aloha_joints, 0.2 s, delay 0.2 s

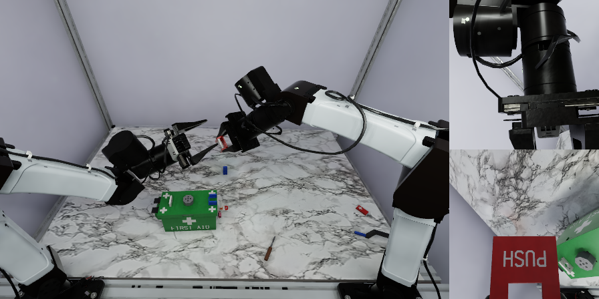R joints 50 108 109 -50 -10 104, 302 1 261, 31 61 -73, -66 -43 -62, 37. L joints -45 90 41 69 23 37, 261 38 323, 33 -89 32, -57 -45 -69, 60. Camera -175 -1 643, 76 0 -65, 1 -100 1
[-0.787, 1.568, 0.719, 1.200, 0.403, 0.654, 0.63, 0.880, 1.880, 1.898, -0.867, -0.166, 1.809, 0.39]

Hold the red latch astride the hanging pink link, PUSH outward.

[-0.751, 1.621, 0.666, 1.044, 0.308, 0.665, 0.63, 0.886, 1.863, 1.906, -0.868, -0.186, 1.812, 0.00]
